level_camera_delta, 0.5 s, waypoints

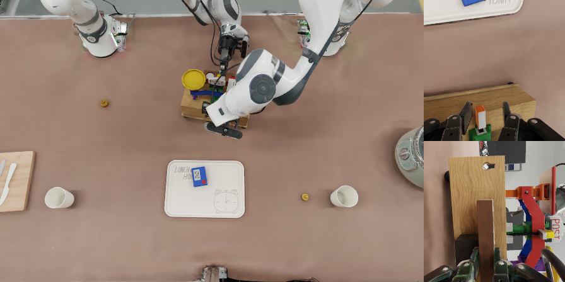R 22 953 630, -17 2 -99, 0 -100 -1, 18. L -14 873 404, -35 91 21, -91 -38 14, 40. Camera 1050, -2 94 33, 100 2 0

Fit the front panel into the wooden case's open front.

R497503474498502501482 L500500500500501500499
